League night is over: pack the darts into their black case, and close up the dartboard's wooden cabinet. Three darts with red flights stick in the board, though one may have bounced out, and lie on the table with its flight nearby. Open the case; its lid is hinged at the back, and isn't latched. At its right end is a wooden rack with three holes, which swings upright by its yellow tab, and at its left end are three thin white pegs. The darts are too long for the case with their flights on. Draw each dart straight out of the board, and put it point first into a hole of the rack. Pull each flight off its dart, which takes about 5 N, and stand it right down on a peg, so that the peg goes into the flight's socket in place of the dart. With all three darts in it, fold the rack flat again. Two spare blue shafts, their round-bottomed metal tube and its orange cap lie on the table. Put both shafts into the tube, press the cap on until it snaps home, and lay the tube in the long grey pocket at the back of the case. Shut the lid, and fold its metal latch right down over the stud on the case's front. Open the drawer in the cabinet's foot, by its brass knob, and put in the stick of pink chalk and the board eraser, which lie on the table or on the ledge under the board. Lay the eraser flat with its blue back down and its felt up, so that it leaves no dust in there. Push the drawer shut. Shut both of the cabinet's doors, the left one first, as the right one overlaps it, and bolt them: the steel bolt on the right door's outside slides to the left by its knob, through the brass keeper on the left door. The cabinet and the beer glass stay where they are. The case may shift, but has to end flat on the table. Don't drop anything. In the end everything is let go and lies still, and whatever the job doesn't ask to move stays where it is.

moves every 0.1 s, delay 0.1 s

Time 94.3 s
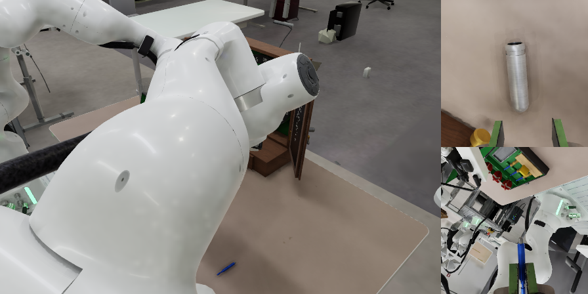C535 R481602420437557553477551417006e478551274 L492661474500600500401500514047e380555467

L507523493
L503518498
L499516501
L498521500
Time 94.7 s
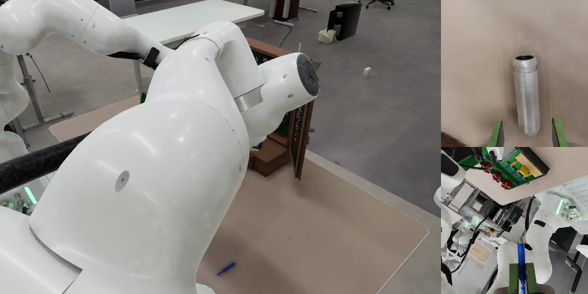C535 R481602420437557553477551417006e478551274 L494670472500600500401500513047e384558466

L501519498
L500507499
L499503499
L500503500500500500460
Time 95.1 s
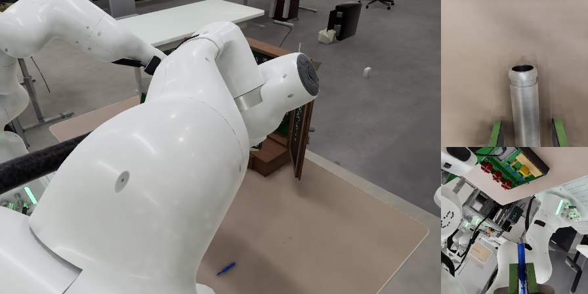C535 R481602420437557553477552417006e478551274 L494676472500600500401500513047e386559466

L500502499500500500460
L500500499500500500460
L500499500500500500466
L499500500500500500476
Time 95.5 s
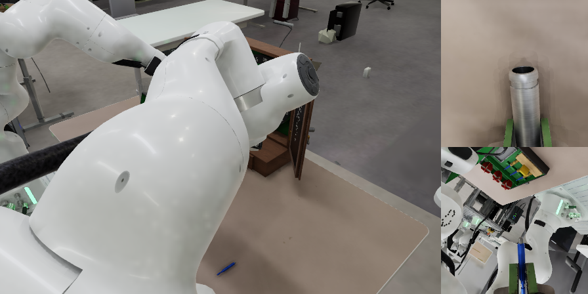C535 R481602420437557553477552417006e478551274 L494677472500600500401500513024e386560465

L499500500500500500478
L499500500500500500478
L499500500500500500478
L499485500499500500490
L499470500498500500490
L499459495490501499490
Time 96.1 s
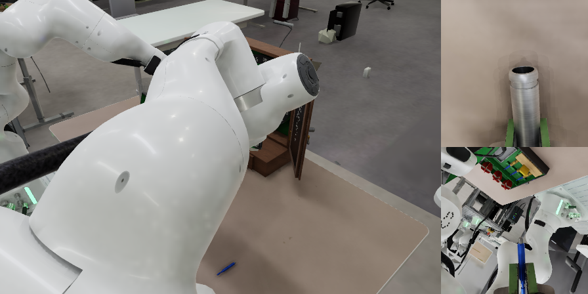C535 R481602420437557553477552417006e478551274 L494672472500600499401500513022e385558467

L500461491483502499490
L501469487480502498490
L501471482481502498490
L500472474481503498490
